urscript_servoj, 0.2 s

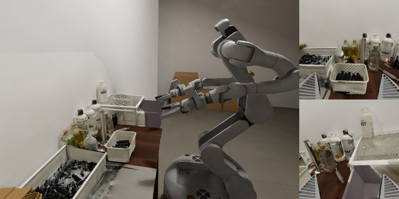R joints -105 -2 -2 -145 9 -20 9, 413 -134 217, 92 26 -31, 20 -96 -22, 119. L joints 127 -5 -9 -163 -5 17 -6, 342 277 287, 93 3 -36, 2 -100 -2, 119. Camera 283 1220 708, 13 -93 -34, -99 -14 0
servoj([-1.8342, -0.0375, -0.0297, -2.5241, 0.1588, -0.3423, 0.1604]) # right
rq_move(2) # right
servoj([2.2137, -0.0789, -0.1636, -2.8414, -0.0813, 0.2944, -0.1013]) # left
rq_move(2) # left

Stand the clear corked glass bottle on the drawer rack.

servoj([-1.6036, -0.0822, -0.1219, -2.3515, 0.1929, -0.3735, 0.1912]) # right
